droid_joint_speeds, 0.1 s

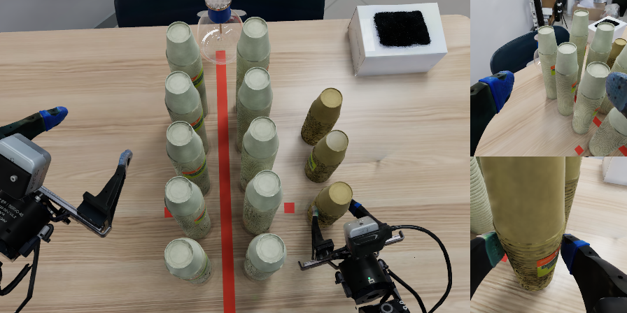R joints -21 24 -11 77 17 5 21, 274 -176 87, 93 22 -31, 23 -97 -1, 48. L joints 12 -58 -4 124 -55 -10 20, 320 137 337, 80 -55 -23, -58 -81 -8, 84. Camera 131 -12 818, 31 -2 -95, -5 -100 0

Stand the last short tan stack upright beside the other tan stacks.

[0.03, 0.00, -0.01, -0.02, 0.01, 0.00, 0.03, 0.57, 0.00, 0.00, 0.00, 0.00, 0.00, 0.00, 0.00, 0.10]
